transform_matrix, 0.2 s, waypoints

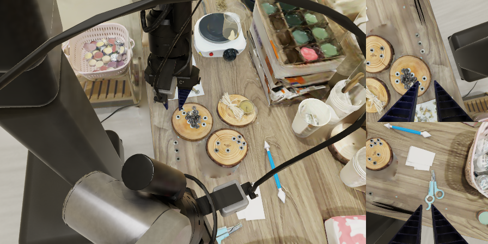R 256 -340 106, 41 11 -90, 26 -97 0, 18. L 234 -54 67, -5 -39 -92, -95 29 -7, 30. Camera 201 -418 682, 7 46 -88, 99 -15 0
right matrix: 0.874 0.259 0.411 0.256 0.232 -0.966 0.115 -0.340 0.427 -0.005 -0.904 0.106; gripper: 0.018
left matrix: -0.294 -0.955 -0.047 0.234 -0.875 0.289 -0.388 -0.054 0.384 -0.073 -0.920 0.067; gripper: 0.030

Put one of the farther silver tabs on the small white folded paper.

right matrix: 0.874 0.258 0.411 0.256 0.231 -0.966 0.115 -0.340 0.427 -0.005 -0.904 0.106; gripper: 0.020
left matrix: -0.432 -0.891 -0.139 0.234 -0.836 0.454 -0.308 -0.087 0.338 -0.017 -0.941 0.060; gripper: 0.020
